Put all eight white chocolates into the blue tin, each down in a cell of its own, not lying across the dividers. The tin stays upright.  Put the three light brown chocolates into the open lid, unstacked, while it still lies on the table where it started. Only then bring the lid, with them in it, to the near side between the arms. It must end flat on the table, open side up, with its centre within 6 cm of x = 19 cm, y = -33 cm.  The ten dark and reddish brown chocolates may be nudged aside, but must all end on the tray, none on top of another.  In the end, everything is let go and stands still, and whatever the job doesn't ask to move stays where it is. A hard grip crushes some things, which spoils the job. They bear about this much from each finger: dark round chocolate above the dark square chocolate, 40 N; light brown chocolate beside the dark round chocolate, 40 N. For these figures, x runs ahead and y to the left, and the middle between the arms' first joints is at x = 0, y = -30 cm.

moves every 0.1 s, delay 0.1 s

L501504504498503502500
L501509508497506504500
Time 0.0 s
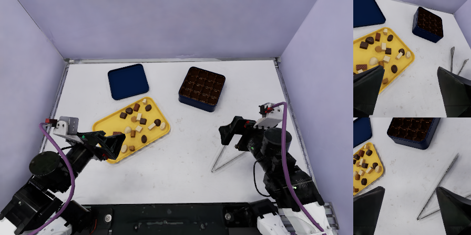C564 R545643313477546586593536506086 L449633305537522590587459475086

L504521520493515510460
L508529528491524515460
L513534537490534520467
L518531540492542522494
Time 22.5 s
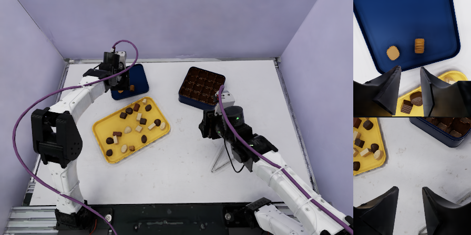C564 R521661326460561568591524533039 L435678378498578562600500502030

R407500529513468494500 L446451444516498500500
R406504520512468494500 L453456440515499500500
R406506514511469494500 L458459437515500501500
R407509507511470495500 L462461433514501501500
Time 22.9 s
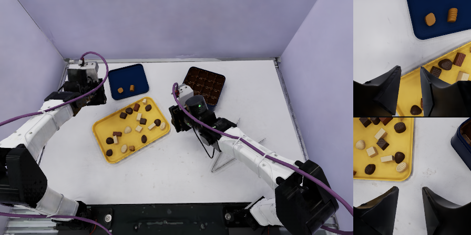C564 R494666333445561557578514561039 L416667355495573569600500507030

R408511502511471495500 L465463429513501501500
R418513497510474496500 L470465425512501501500
R428515494509477497500 L476469420510501501500
R449516496507484498500 L484476415506502501500
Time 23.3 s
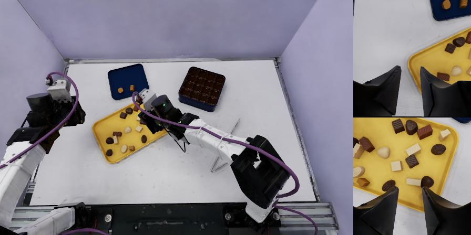C564 R467674333435562544560505580039 L404655331491562578599500511030

R464516499506489500500 L489482411503502501500
R477513502505493501500 L496491418500503500500
R483510503504495502500 L502498426498504499500
R486501503504496503500 L508507446495505498500
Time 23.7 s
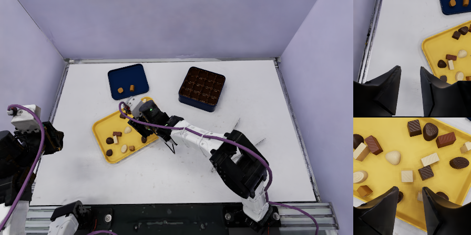C564 R459682331434564540552501585039 L397643306485550585599503516030

R486495502504496504500 L512512461493506497500
R488493501504496504500 L514515479492507496500
R489493500503496503500 L512512489494506496500
R490495499502496502500 L508507495496504497500
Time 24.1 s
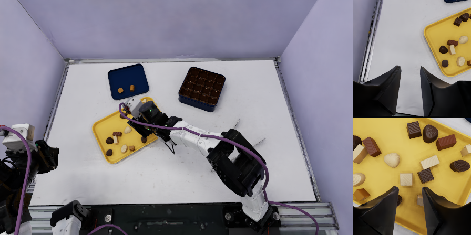C564 R458683332433562540552500586039 L398643294486552584599503514030

R491496498502497502500 L506504498498503498500
R491496498502497502500 L504502499499502498500
R492496499501498502500 L504501499
R495497499 L503501499
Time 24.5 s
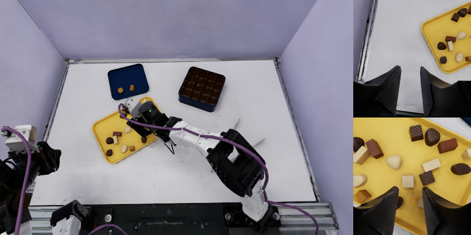C564 R456682332431561540550500587039 L399644293488553584599502512030

R498498501 L502501500
hold
hold
hold
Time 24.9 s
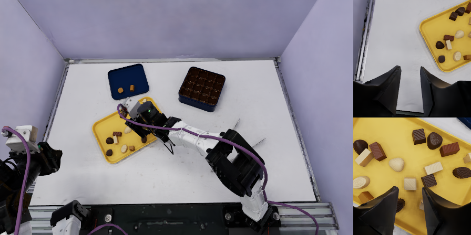C564 R455681332430560539549500587039 L400645293490554584599501511030

R499502499497501493500
R498504497493501487500
R498509496493501487500
R505519493493501487500
R513530491494502488500
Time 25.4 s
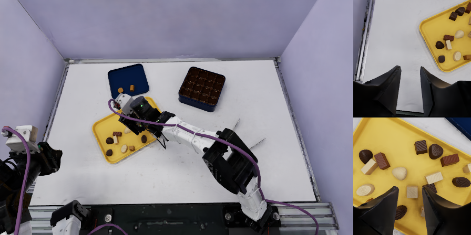C564 R450678333431562537547500588039 L400645293490554584599501511030

R514533495495502490500
R511528498497502492500
R508522499498502494500
R507519500499502496500
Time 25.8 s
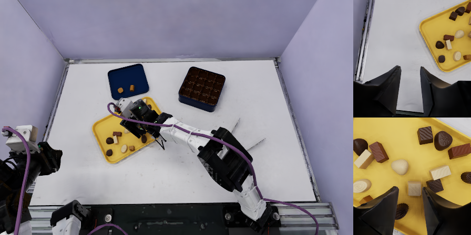C564 R451685331435568534547501588039 L400645293490554583599501511030

R506518501500502496500
R505514502500502497500
R506511501500502497500
R506508501500502497500
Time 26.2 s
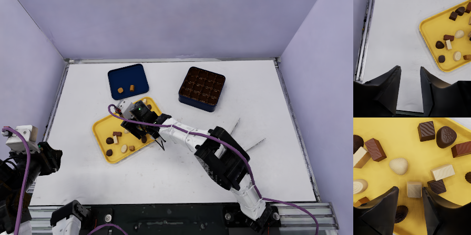C564 R451689331436569533547501588039 L400645293490554583599501511030

R506505501501502497500
R506505501501502497500
R506505501500502497500
R505505500
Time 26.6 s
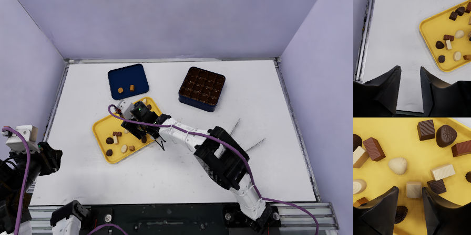C564 R452689332437569534548501588039 L400645293490554583599501511030

R505505499
R504505499
R504505498
R503505497
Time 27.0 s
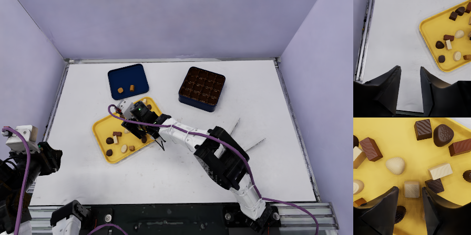C564 R452689332438570535549499587039 L400645293490554583599501511030

R503505497
R503505497
R503504497
R502504497
R502503498
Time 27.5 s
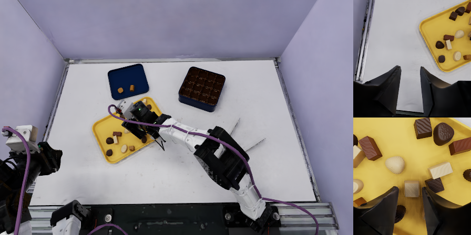C564 R453690332438570535549499587039 L400645293490554583599501511030

R501503498
R501502499
hold
hold
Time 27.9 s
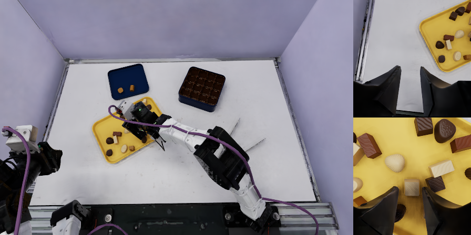C564 R453691332439571535549500587039 L400645293490554583599501511030

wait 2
R499499500500500501494
R499499500501500501494
R499499501501500501488
R499498501501500501488
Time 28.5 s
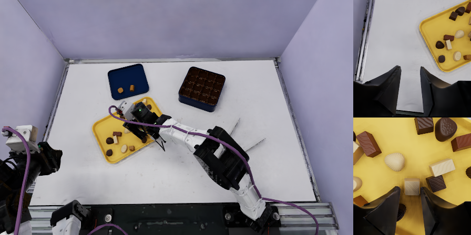C564 R454691331439572534549500587032 L400645293490554583599501511030

R497495502501500502488
R497495503501500502488
R497495503501500502494
R497495503501500501494
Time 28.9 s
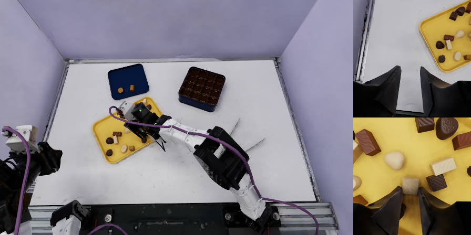C564 R454692331439572534549500587026 L400645293490554583599501511030

R497488503502501502494
R497480504503501503504
R495460505506500507500
R494440505508500510500
R502426515510500512500
R510417525510499512500
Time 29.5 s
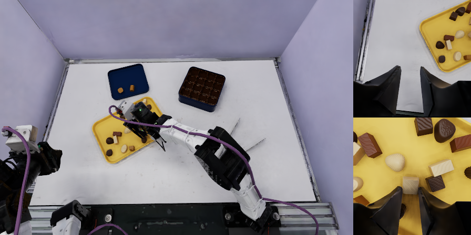C564 R453688332438570536549499587026 L400645293490554584599501511030

R531427542508498510500
R549442556505496506500
R565457563502495503500
R570464560501493501500
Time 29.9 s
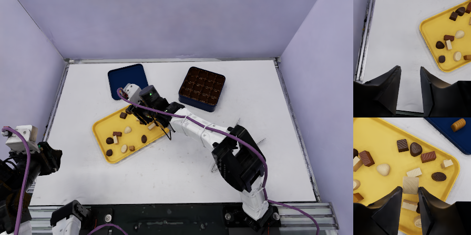C564 R461672344432561541550498587026 L400645293490554584599501511030

R569471548500490500500
R567478540498488498500
R569487533496487497500
R573496530494487496500
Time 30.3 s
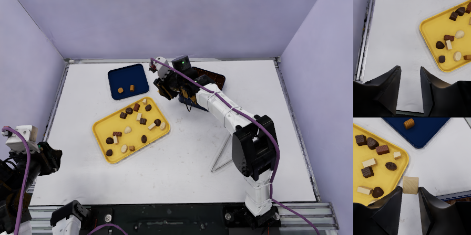C564 R484661366431559542549495587026 L400645293490554584599501511030

R577503522493487496500
R577504517492487496500
R565509508492488496500
R553513502492489496500
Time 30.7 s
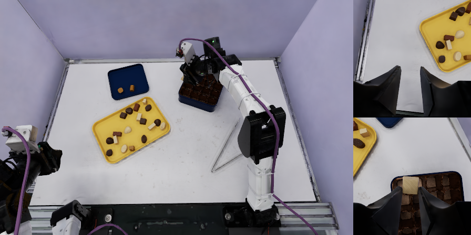C564 R508661380433563538544493589026 L400645293490554584599501511030

R528524491491490496500
R509530486491491497500
R496527485492492498500
R492522488494494499500
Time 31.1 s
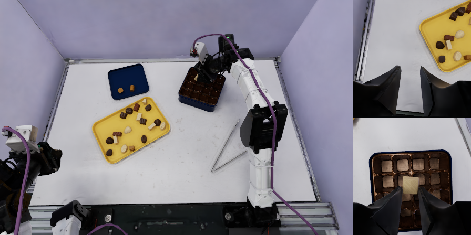C564 R520667383435569532540495592026 L400645293490554584599501511030

R492514489495495500500
R493508489496496500500
R495505490496497501500
R496504490496498501500
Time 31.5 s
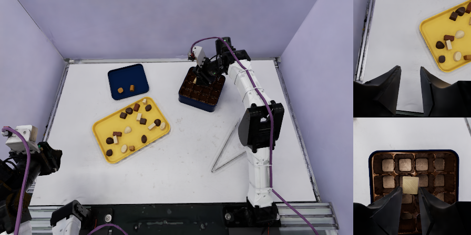C564 R519671383435570530537496593026 L400645293490554584599501511030

R497504490496498501500
R497504490496498501500
R496502492497498501500
R496501493497498501500
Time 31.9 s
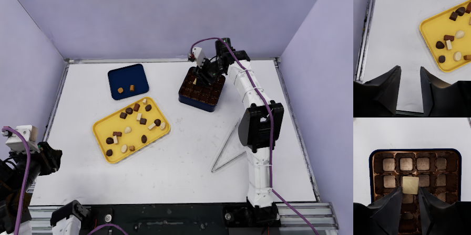C564 R519672382435571529537497593026 L400645293490554584599501511030

R497500494498498501500
R498499496
R499499498
hold
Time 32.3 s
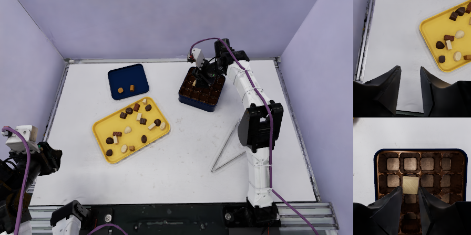C564 R518672380435571526536499593026 L400645293490554584599501511030

hold
hold
R502506501
R503513500
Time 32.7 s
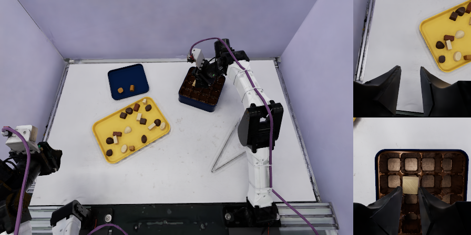C564 R518672380434571525535499594026 L400645293490554584599501511030

R503517501
R503514505
R502507510505501501500
R501504511506501501500
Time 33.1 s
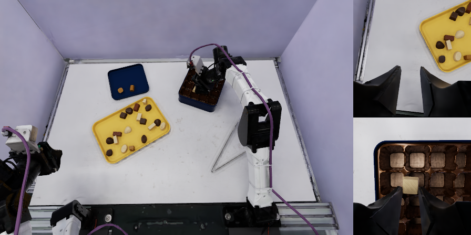C564 R519681377435573521535504594026 L400645293490554584599501511030

R502499511506501501500
R502497509505501501500
R504497508504501500500
R505497507503502499500
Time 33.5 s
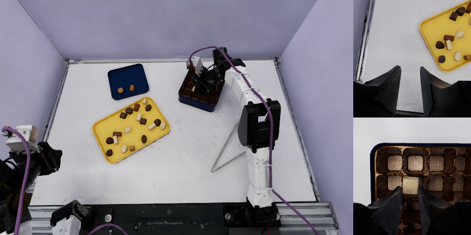C564 R518682378433571523534502594026 L400645293490554584599501511030

R505497506503502499500
R505497506503502499500
R505497505503502499500
R505497504502502499500
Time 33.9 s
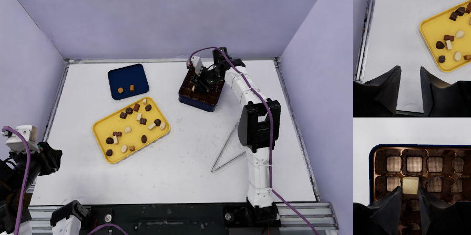C564 R517682379433570524534501594026 L400645293490554584599501511030

R504497502
R503497501
R503497501
R503497501
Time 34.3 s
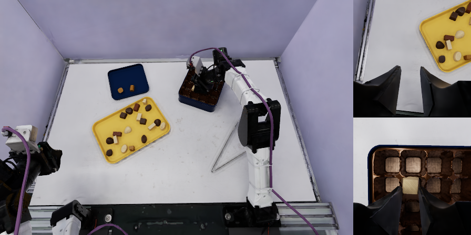C564 R517682379433570524534500594026 L400645293490554584599501511030

R502497501
R502497500
R501497500
R501497500
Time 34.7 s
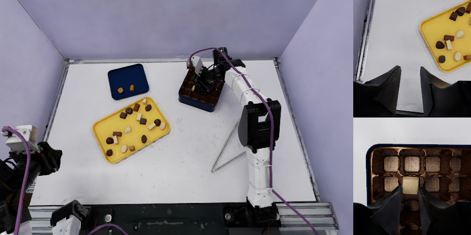C564 R518682380434570525535499594026 L400645293490554584599501511030

R500497499
R499497499
R498497499
R498497499
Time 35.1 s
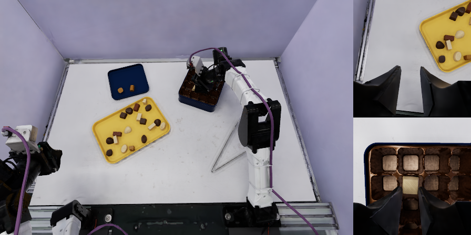C564 R518682380435571526535499594026 L400645293490554584599501511030

R498497499500499501514
R498497499500499501508
R498496500500499501506
R498497500
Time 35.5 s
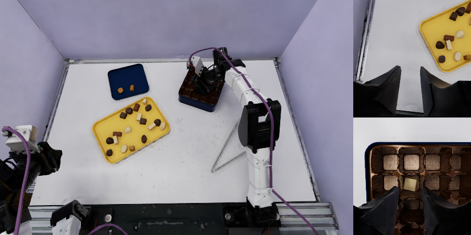C564 R519682379435571525535499594036 L400645293490554584599501511030

R498496501
R498496501
R498496502
R498489503503499501500
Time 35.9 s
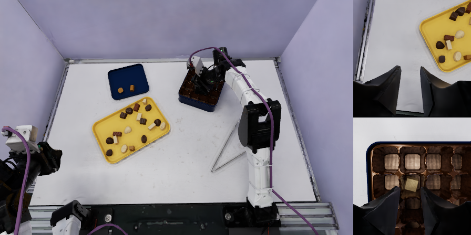C564 R519682379435572525535500594034 L400645293490554584599501511030

R498483503505499501500
R499468502508499502500
R499452502511500502500
R492449501511499503500
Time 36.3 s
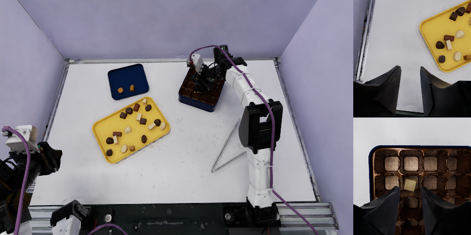C564 R518676380434570527535497594034 L400645293490554584599501511030

R485454499510499503500
R462473497505498504500
R440487495501498505500
R416496491499496506500
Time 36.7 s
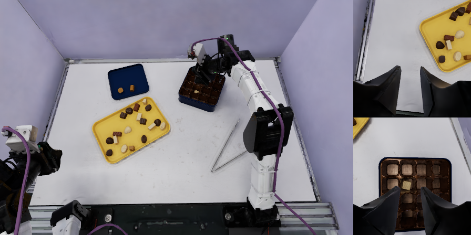C564 R515661380431564534535489593034 L400645293490554584599501511030

R405502489498496506500
R408513488496499505500
R415525490494501504500
R421538488492503502500
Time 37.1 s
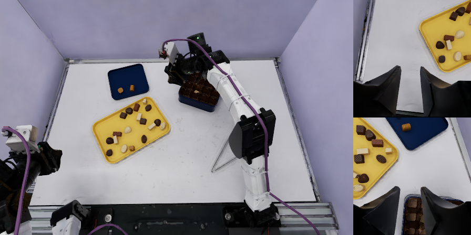C564 R486653372423558527527491596034 L400645293490554584599501511030

R423542487493503502500
R436548491495504501500
R447552495496505500500
R467556506498506498500
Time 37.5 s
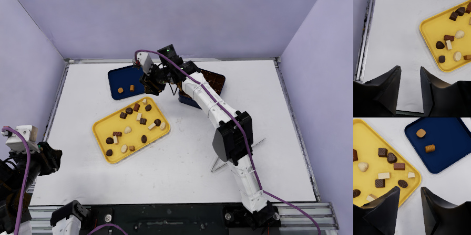C564 R463659363420557520524498597034 L400645293490554584599501511030

R482562513499506497500
R492560515499506496500
R495556512499505496500
R496547509499504496500
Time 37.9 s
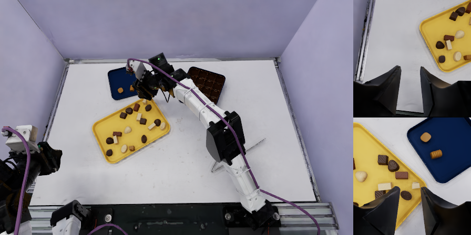C564 R457667364421557521526500597034 L400645293490554584599501511030

R497541507500504496500
R498538506499503496500
R498537505499503496500
R498536504499503496500
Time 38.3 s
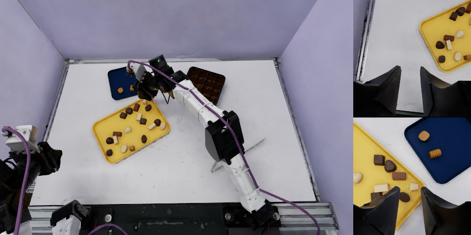C564 R457669365421557522527499596034 L400645293490554584599501511030

R498536504499503496500
R499534502498502496500
R499525500498502497500
R499510500
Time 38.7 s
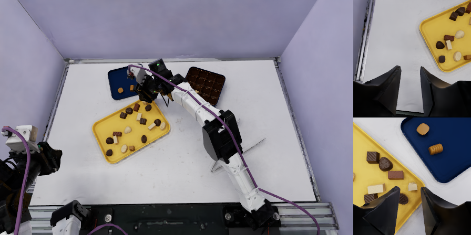C564 R457677365423559523528499596034 L400645293490554584599501511030

R499496500
R498490502
R499491501
R500492500
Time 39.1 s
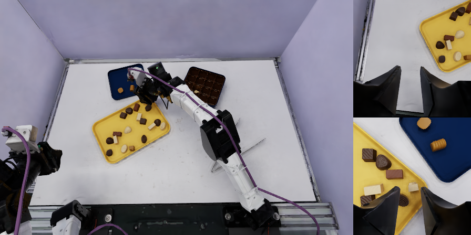C564 R456680365424560524529499596034 L400645293490554584599501511030

R500492500
R500492500
R500493500
R500492500
R500492500
R500493500
R501496501
R502500502
R501505503
R501509503
R501513504
R501518504
R501522504
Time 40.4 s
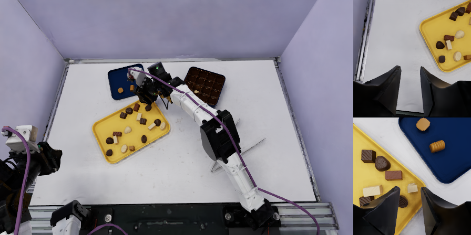C564 R456680366423559525529499596034 L400645293490554584599501511030

R501526503
R501530503
R502533502497499498500
R502532502497499498500
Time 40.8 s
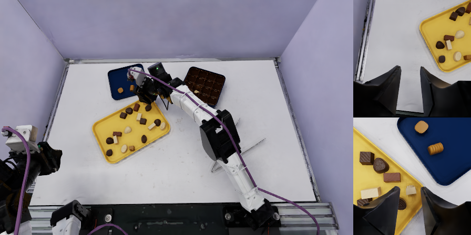C564 R455680367423558526530497595034 L400645293490554584599501511030

R502532501497499498500
R502529501497499498500
R502525502
R502525502
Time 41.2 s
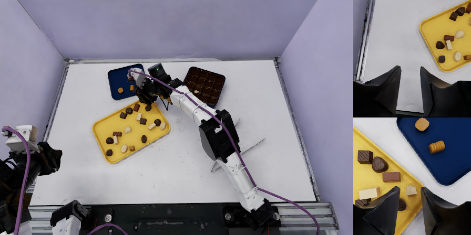C564 R456682367423559525530498596034 L400645293490554584599501511030

R502525502
R501522501
R500512501
hold
